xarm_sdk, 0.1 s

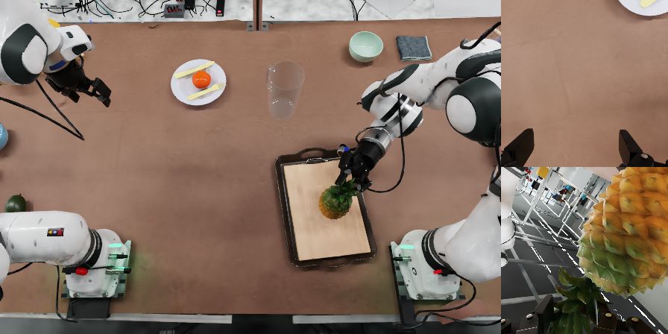R 159 -242 204, -78 61 16, -58 -59 -57, 48. L 379 471 317, 0 0 -100, -16 -99 0, 89. Camera -89 14 1026, 36 2 -93, 0 -100 -2
right.set_servo_cartesian([159.1, -242.5, 203.6, -73.9, 53.8, 65.1])
right.set_gripper_position(456)
left.set_servo_cartesian([379.2, 471.1, 317.1, -179.9, 0.0, -9.4])
left.set_gripper_position(840)

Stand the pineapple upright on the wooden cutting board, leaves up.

right.set_servo_cartesian([165.0, -242.4, 204.7, -73.6, 52.2, 64.8])
right.set_gripper_position(90)
left.set_servo_cartesian([379.1, 471.2, 317.0, -179.9, 0.0, -9.4])
left.set_gripper_position(845)
